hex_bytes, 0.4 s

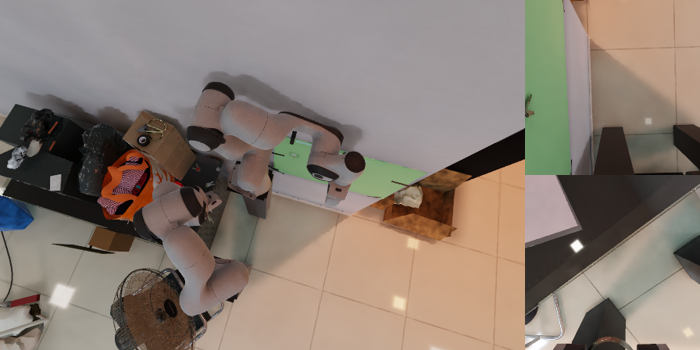R -311 1462 232, 5 98 -20, 80 8 59, 26. L 279 1066 287, -1 100 1, -29 1 -96, 78. Camera 1561, 0 96 29, 100 0 0

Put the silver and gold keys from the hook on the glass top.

AAE87980E7B29DE558B2D800800800800800800000
